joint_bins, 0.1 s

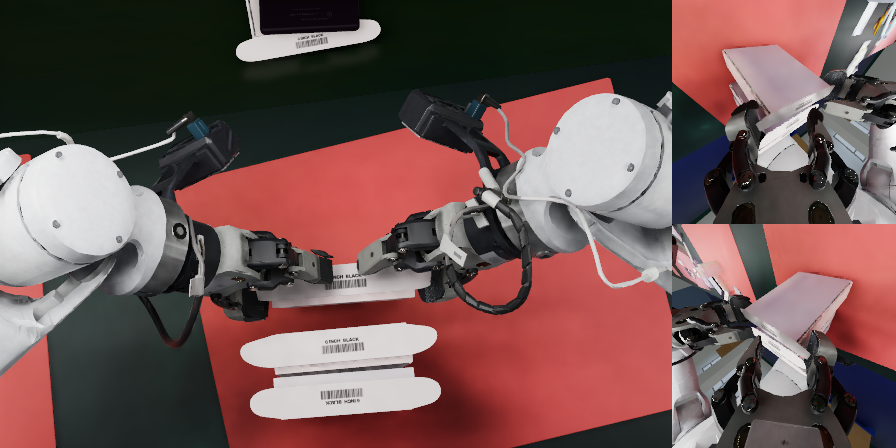R joints -40 -45 39 -108 18 51 64, 349 -51 192, -6 64 -77, -13 -76 -63, 62. L joints 28 -47 -23 -101 -30 40 -57, 351 38 189, -13 -62 -77, 5 -78 62, 62. Camera 238 15 919, 21 -3 -98, -14 -99 0

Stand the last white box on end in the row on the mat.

128 127 128 127 128 129 127 128 128 129 128 128 128 126 127 127
